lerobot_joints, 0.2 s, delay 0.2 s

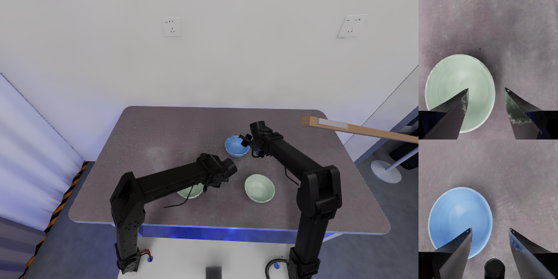R joints 17 112 90 -33 8 44, 489 -177 107, 55 3 -83, -41 -86 -30, 45. L joints -53 109 88 -61 -30 -48, 302 49 105, 44 21 -87, 1 -97 -23, 44. Camera -63 8 800, 65 3 -76, 5 -100 0
{"right_j1.pos": 17.2, "right_j2.pos": 111.5, "right_j3.pos": 89.7, "right_j4.pos": -33.2, "right_j5.pos": 7.7, "right_j6.pos": 44.0, "right_grip.pos": 51, "left_j1.pos": -52.8, "left_j2.pos": 108.7, "left_j3.pos": 87.6, "left_j4.pos": -61.3, "left_j5.pos": -29.7, "left_j6.pos": -48.0, "left_grip.pos": 50}

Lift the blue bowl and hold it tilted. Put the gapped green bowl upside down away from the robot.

{"right_j1.pos": 17.3, "right_j2.pos": 120.3, "right_j3.pos": 103.0, "right_j4.pos": -44.1, "right_j5.pos": 8.4, "right_j6.pos": 47.5, "right_grip.pos": 49, "left_j1.pos": -53.0, "left_j2.pos": 110.7, "left_j3.pos": 89.7, "left_j4.pos": -64.4, "left_j5.pos": -29.9, "left_j6.pos": -48.9, "left_grip.pos": 50}
